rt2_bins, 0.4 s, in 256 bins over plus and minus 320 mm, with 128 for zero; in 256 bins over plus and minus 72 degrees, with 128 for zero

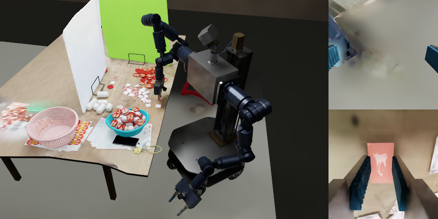R 291 -291 27, -1 -1 -100, 65 76 -1, 22. L 567 424 -198, 73 2 -69, 2 -100 -1, 92. Base. Head -52 41. Camera 1006 1104 1266, -36 -66 -66, -88 48 0

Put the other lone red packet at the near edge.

0 128 129 127 129 128 130 212 128 128 128 128 128 128 1 128 128 128 128 128
